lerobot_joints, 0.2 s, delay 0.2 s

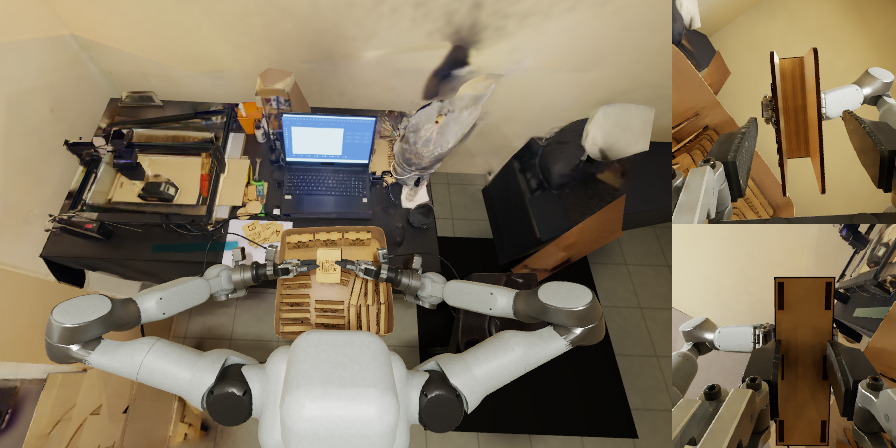R joints -127 -31 50 122 135 13 -55, 332 -1 245, 18 98 9, 47 0 -88, 29. L joints 118 20 -43 -119 -126 0 59, 323 64 242, 15 -99 8, -47 0 89, 55. Camera 71 13 1158, 39 0 -92, 3 -100 2
{"right_j1.pos": -126.8, "right_j2.pos": -30.9, "right_j3.pos": 49.6, "right_j4.pos": 122.1, "right_j5.pos": 135.2, "right_j6.pos": 12.9, "right_j7.pos": -55.0, "right_grip.pos": 29, "left_j1.pos": 117.8, "left_j2.pos": 19.8, "left_j3.pos": -42.9, "left_j4.pos": -118.9, "left_j5.pos": -126.0, "left_j6.pos": -0.2, "left_j7.pos": 58.7, "left_grip.pos": 55}

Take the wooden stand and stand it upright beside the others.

{"right_j1.pos": -126.4, "right_j2.pos": -31.4, "right_j3.pos": 50.0, "right_j4.pos": 123.0, "right_j5.pos": 135.7, "right_j6.pos": 13.1, "right_j7.pos": -54.2, "right_grip.pos": 18, "left_j1.pos": 118.4, "left_j2.pos": 19.6, "left_j3.pos": -44.1, "left_j4.pos": -119.7, "left_j5.pos": -126.2, "left_j6.pos": -0.4, "left_j7.pos": 57.8, "left_grip.pos": 20}
